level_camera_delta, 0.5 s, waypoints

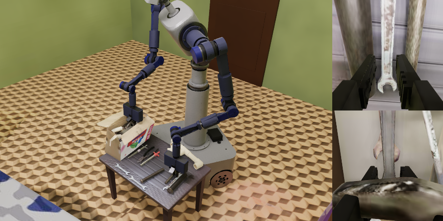R -227 1244 1639, -3 100 -3, -77 0 64, 19. L 58 1356 1283, 0 100 0, -81 0 59, 18. Base. Head 0 75. Camera 1408, 0 56 83, 100 0 0

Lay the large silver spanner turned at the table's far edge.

R500500500500500500499 L502512501500500500499 B500500500 E500499
